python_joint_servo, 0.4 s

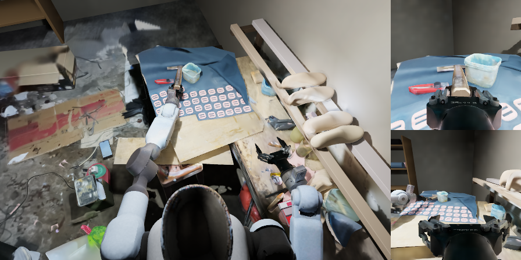R joints -95 64 72 135 38 -35 -25, 420 -329 236, 94 25 -25, 26 -97 1, 103. L joints -3 -91 20 -18 -44 6 -8, 908 67 49, 92 -12 -37, -15 -99 -5, 40. Camera -25 4 1171, 48 -2 -88, -5 -100 0
right.servo_j([-1.651, 1.121, 1.250, 2.360, 0.668, -0.608, -0.428])
right.gripper.move(0.103)
left.servo_j([-0.052, -1.596, 0.341, -0.318, -0.768, 0.100, -0.143])
left.gripper.move(0.040)

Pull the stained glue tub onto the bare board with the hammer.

left.servo_j([0.038, -1.537, 0.347, -0.508, -0.756, 0.110, -0.200])
left.gripper.move(0.000)
